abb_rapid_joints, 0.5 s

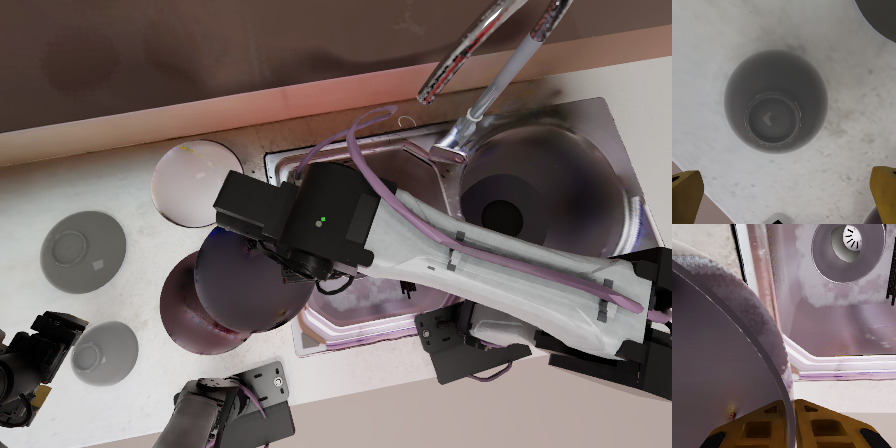R joints 53 91 88 -82 -4 64, 165 14 201, -1 11 -99, -19 -98 -11, 3. L joints 55 77 60 -64 1 5, 143 433 136, 10 12 -99, 77 -64 0, 86. Camera 98 3 699, 22 -7 -97, -29 -96 0
T_ROB_R: MoveAbsJ [53.4,91.3,88.4,-82.1,-4.4,64.3], vmax, fine, tool0;
T_ROB_R: g_MoveTo 3.3;
T_ROB_L: MoveAbsJ [55.1,77.1,60.4,-64.5,0.7,5.1], vmax, fine, tool0;
T_ROB_L: g_MoveTo 86.2;

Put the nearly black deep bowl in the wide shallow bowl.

T_ROB_R: MoveAbsJ [61.9,102.0,100.9,-80.5,-3.0,73.1], vmax, fine, tool0;
T_ROB_R: g_MoveTo 0.0;
T_ROB_L: g_MoveTo 85.4;
